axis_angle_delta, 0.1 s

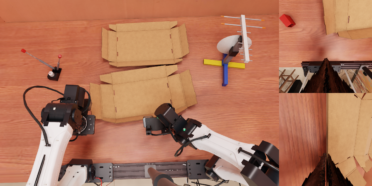R 221 -55 41, 45 29 -84, 86 10 50, 2. L 162 236 139, 0 0 -100, -2 -100 0, 0. Camera 38 30 885, 33 0 -95, -3 -100 -1

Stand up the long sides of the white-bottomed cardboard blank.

right position: -1.5 1.6 -0.2; rotation: 0.02 0.98 -0.18 17.3; gripper: 0.0
left position: -0.7 -0.9 -1.5; rotation: 0.01 0.41 0.91 3.4
